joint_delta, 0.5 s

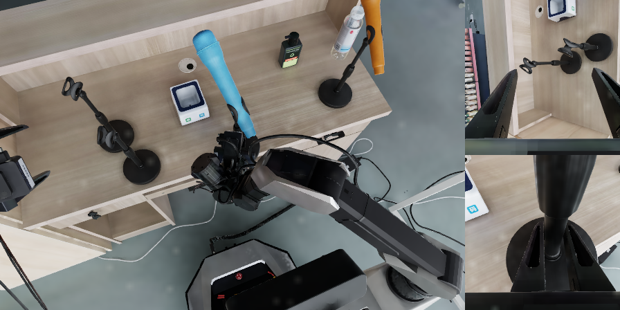R joints 43 150 -79 -34 -72 35, 456 -115 131, 79 -53 -32, -53 -84 7, 16. L joints 3 100 -108 52 -38 96, 402 249 464, 52 -58 -62, -73 6 -68, 69. Camera 126 37 879, 36 -14 -92, -37 -93 0

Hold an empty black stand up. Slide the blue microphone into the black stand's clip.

R316565317589572502484 L555803362481317417505
